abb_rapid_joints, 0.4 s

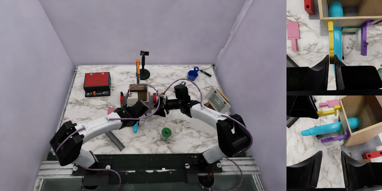R joints 23 88 49 0 -50 -32, 296 -46 132, 15 90 -40, 99 -17 -1, 43. L joints -52 85 57 -31 -35 -44, 270 88 115, 71 2 -70, 2 -100 0, 9. Camera -158 45 954, 56 -2 -83, -2 -100 2
T_ROB_R: MoveAbsJ [23.1,87.8,48.8,0.3,-50.4,-31.8], vmax, fine, tool0;
T_ROB_R: g_MoveTo 42.5;
T_ROB_L: MoveAbsJ [-52.3,85.1,57.0,-30.7,-34.6,-43.9], vmax, fine, tool0;
T_ROB_L: g_MoveTo 9.5;

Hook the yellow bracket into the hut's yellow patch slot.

T_ROB_R: g_MoveTo 43.2;
T_ROB_L: MoveAbsJ [-50.2,86.6,58.1,-29.0,-33.7,-42.1], vmax, fine, tool0;
T_ROB_L: g_MoveTo 0.0;
